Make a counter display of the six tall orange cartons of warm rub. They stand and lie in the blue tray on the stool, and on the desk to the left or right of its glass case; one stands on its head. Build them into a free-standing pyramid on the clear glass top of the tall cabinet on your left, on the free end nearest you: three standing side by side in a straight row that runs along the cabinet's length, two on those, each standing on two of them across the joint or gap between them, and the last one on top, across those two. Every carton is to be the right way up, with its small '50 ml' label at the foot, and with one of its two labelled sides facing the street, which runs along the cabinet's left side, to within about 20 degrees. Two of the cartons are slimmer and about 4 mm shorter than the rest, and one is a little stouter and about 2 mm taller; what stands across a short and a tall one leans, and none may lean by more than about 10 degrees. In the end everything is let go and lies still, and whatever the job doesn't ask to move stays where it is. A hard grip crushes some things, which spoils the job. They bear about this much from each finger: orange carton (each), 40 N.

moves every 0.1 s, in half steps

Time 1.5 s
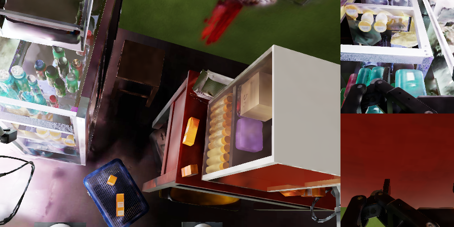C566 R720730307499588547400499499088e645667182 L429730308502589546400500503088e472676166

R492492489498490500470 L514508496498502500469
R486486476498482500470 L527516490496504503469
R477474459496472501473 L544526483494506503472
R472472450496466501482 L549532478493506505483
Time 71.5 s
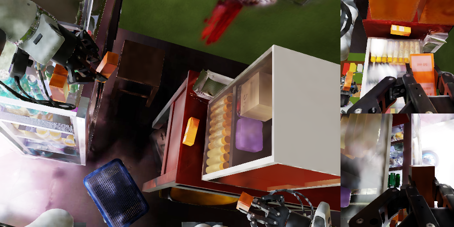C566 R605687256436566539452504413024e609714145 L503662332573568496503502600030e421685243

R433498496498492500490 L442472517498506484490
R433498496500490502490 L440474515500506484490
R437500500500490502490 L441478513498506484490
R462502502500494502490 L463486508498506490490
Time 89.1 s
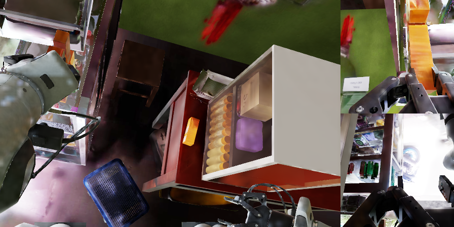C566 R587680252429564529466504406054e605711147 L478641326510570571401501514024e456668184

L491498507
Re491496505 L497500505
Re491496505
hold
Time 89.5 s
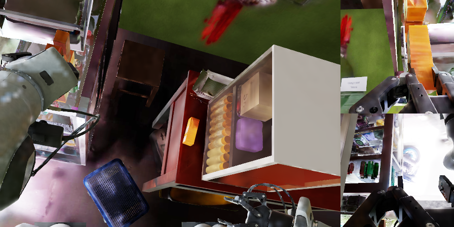C566 R587680252429564529466504406054e605711148 L477641326509570570401500513024e456668185

hold
hold
hold
hold
hold
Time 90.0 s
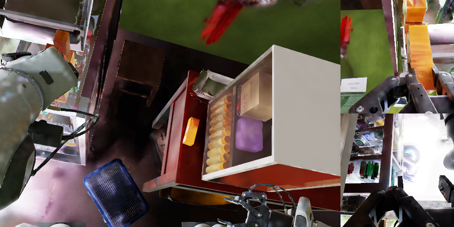C566 R587680252429564529466504406054e604711148 L477641326509571570401500513024e457668185

hold
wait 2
L501510508
L502520516500498500490
L503528520
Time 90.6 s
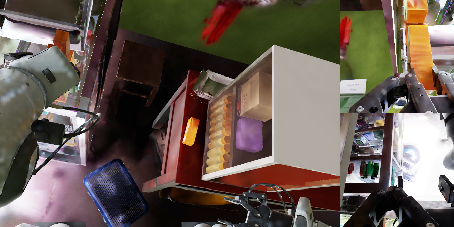C566 R587680252429564529466504406054e604711148 L477643328509571570401500513024e457667185

L502528516
L501522506
L498518500
L498512498
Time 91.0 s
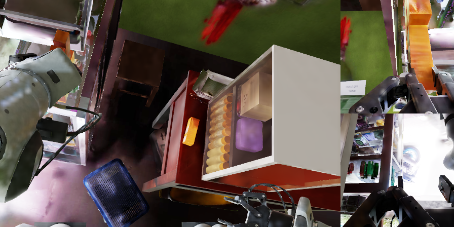C566 R587680252429564529466504406054e604711148 L478647330509571570401500512024e457668184

L498510500
L500506500
hold
L498502498500500498526
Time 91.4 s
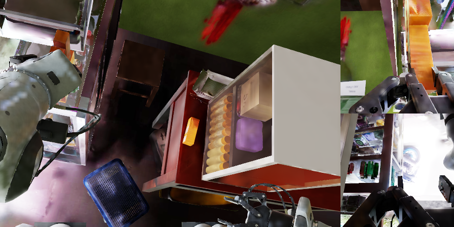C566 R587680252429564529466504406054e604711148 L478648330509571570401500512024e457668184

L498502500500500498526
L500502500500500500526
L502500500500500500517
L502500498500500500507
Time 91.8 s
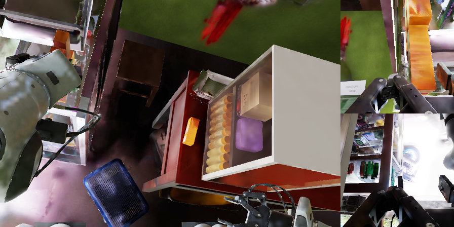C566 R587680252429564529466504406054e604711148 L477648330509571570401500512050e457668184

hold
L499496494
L498490488
L498474474
L496462464
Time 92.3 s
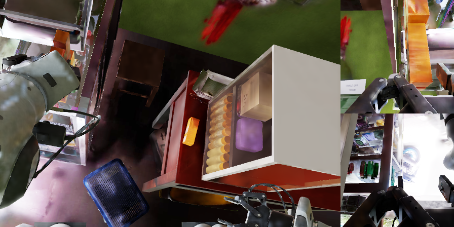C566 R587680252429564529466504406054e604711148 L477644326509571570401500512050e457668183

L495450456
L495446456
L498468476
L499492494
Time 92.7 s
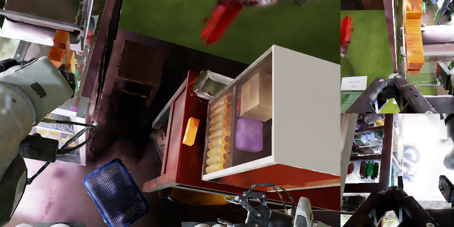C566 R587680252429564529466504406054e604711148 L476636319509571570401500512050e457668183

L501508508
hold
hold
hold
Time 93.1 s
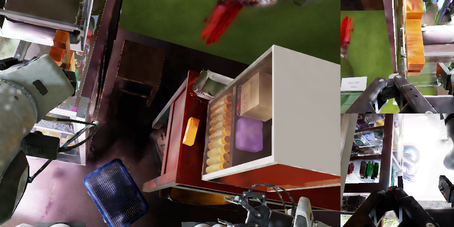C566 R587680252429564529466504406054e604711148 L476636320509571570401500512050e457668183

hold
hold
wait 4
L510500500503506506523
L521500503504514514523
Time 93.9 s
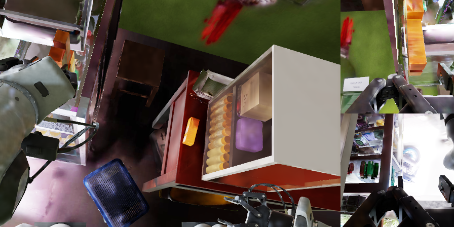C566 R587680252429564529466504406054e604711148 L477636320509571570401499514053e457668183

L535502503505522521520
L539502504506526525510
L543504503506526525500
L541506504506526525500
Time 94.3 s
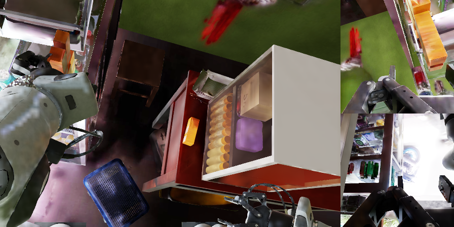C566 R587680252429564529466504406054e604711148 L486637321511569571408479534073e454669184

L543508503506526525500
L541510502506528525500
L543516501506528525500
L543518501506528523500
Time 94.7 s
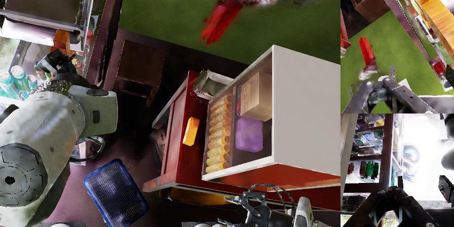C566 R587680252429564529466504406054e604711148 L495640321513569572423462551073e451669186

L545524501506528525500
L545526501504528526500
L544530499504528524500
L545534501504528524500
